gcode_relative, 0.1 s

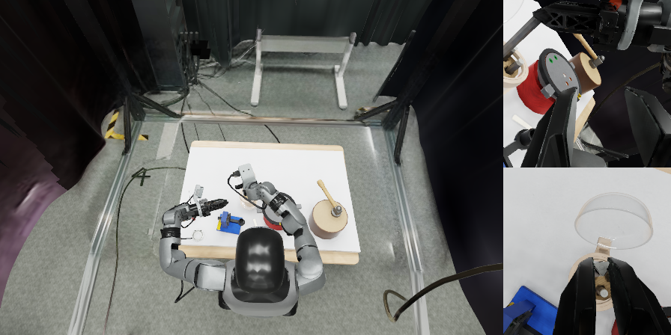R 393 59 211, 62 23 -75, 38 -93 2, 11. L 289 135 244, 34 -94 -8, -52 -26 81, 36. Camera -124 22 1224, 50 1 -87, 2 -100 0

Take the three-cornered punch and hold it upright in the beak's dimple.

T1 G91 G1 X-1.7 Y-0.7 Z-1.6 A0.5 B-1.0 C0.2 S0.0
T2 G91 G1 X0.0 Y0.0 Z0.0 A0.0 B0.0 C0.0 S36.2
